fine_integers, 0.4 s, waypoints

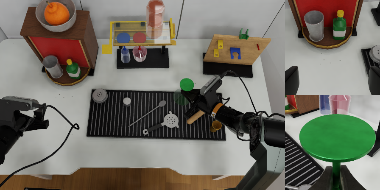R 384 -194 124, 65 68 -34, 72 -69 -1, 7. L 275 302 258, 81 -11 -57, -14 -99 0, 71. Camera -2 -38 1001, 39 0 -92, 0 -100 0
38447,-19382,12399,-20702,-8748,-14527,671,27478,30154,25840,27269,-1941,14204,7094

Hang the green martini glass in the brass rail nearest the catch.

38432,-19404,12526,-20736,-8841,-14524,0,27487,30154,25854,27255,-1943,14227,7162
